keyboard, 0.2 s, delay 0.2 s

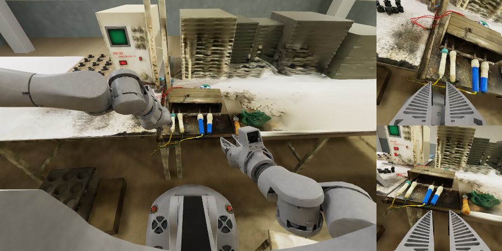R 154 435 406, -12 46 88, 98 -11 19, 35. L -100 444 494, 11 82 56, 95 -26 18, 30. Camera 544, 0 67 75, 100 0 0

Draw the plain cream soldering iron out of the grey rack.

R> a3 f3 w1 e1 j1 L> d5 f4 w4 k1 e1 j2
